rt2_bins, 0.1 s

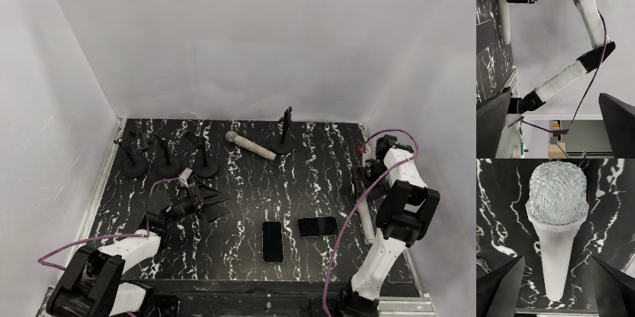R 373 -447 58, 5 0 -100, 0 -100 0, 65. L 262 66 211, 43 -90 0, 0 0 100, 90. Camera -82 36 943, 57 -1 -82, 1 -100 2

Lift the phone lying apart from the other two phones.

0 124 136 131 127 124 117 70 128 128 128 128 128 128 1
